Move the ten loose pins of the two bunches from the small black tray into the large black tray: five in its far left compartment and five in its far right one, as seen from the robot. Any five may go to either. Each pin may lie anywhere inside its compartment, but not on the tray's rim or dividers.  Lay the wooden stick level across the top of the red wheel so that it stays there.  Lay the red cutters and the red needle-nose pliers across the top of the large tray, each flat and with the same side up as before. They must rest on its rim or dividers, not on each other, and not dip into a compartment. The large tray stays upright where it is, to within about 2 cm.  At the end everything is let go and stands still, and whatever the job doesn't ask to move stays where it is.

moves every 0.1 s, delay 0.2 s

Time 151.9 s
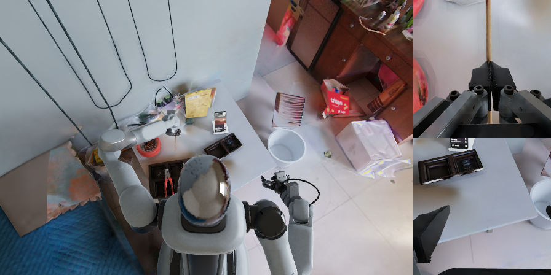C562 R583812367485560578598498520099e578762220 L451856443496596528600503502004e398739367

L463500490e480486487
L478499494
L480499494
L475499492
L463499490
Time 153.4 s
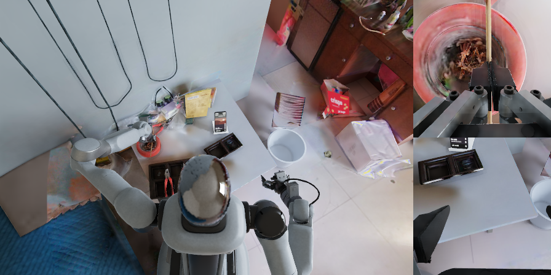C562 R583812367485560578598498520099e578762220 L414857433497596528600503500004e379730352

L493504500
L495502501
L495502500
L494503500
L493504499e503495504
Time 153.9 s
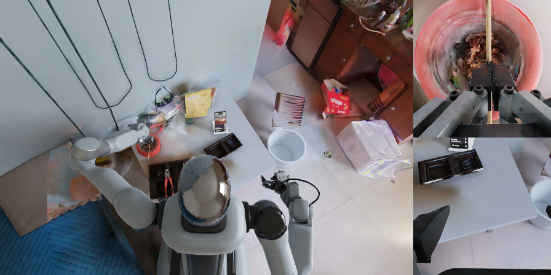C562 R583812367485560578598498520099e578762220 L411860432497596528600503501004e379729352

L495503500499500500527e503495505
L498500502499500500527
L499500502500500500521
L500500501500500500506
hold
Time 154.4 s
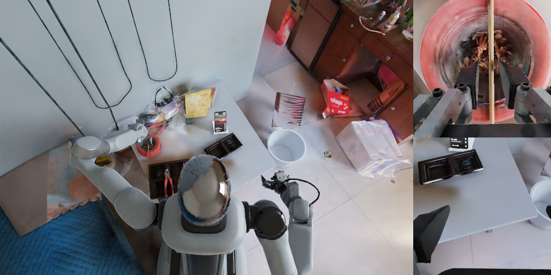C562 R583812367485560578598498520099e578762220 L409861432497596527600503501026e380728353

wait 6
L501488500
L501476500
L497462494
L494456486
L490457475
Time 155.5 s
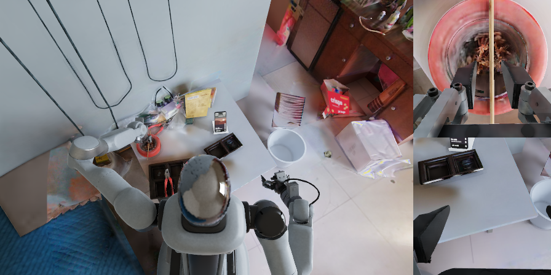C562 R583812367485560578598498520099e578762220 L408855431497596527600503501029e378725350

L489462469
L487465465
L488464466
L495478481e489492472
L502492494e498494492
